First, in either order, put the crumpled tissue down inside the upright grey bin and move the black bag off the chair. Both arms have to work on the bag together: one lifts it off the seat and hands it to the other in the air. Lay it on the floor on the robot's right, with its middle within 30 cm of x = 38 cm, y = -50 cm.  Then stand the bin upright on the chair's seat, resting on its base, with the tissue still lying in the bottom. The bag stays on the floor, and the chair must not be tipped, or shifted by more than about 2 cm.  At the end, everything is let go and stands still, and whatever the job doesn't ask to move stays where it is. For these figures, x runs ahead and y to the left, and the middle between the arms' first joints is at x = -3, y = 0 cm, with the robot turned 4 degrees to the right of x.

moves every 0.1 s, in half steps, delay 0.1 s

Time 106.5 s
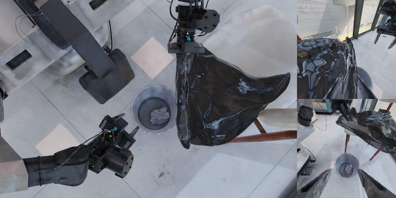C581 R480685264543574551577499436058 L520680300496563423400501506020

R487468494505494497500 L437522454502538501490
R493480496504496495500 L456518468502524501490
R496488502503496497500 L455520469502524501490
R496494507504496498500 L446522464500530500490
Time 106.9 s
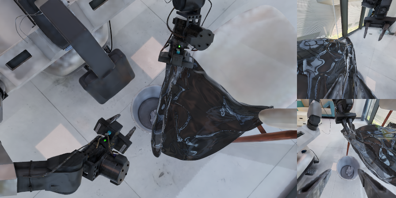C581 R478681263543572554579499438058 L510683293481563425403501526020

R499494510504496498500 L454520468502524501490
R502502510 L452522467503524503490
R504506511 L447518460502528501490
R504506511 L447518460500526500490
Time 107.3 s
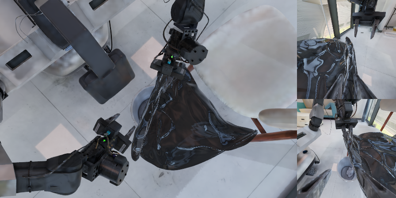C581 R478680264543571556579499439058 L501686287468564430409501542020

R504506511 L453516465502522501490
R503506508 L461510472502516501490
R502506507 L470506474500512500490
R502506507 L474504481500512500490
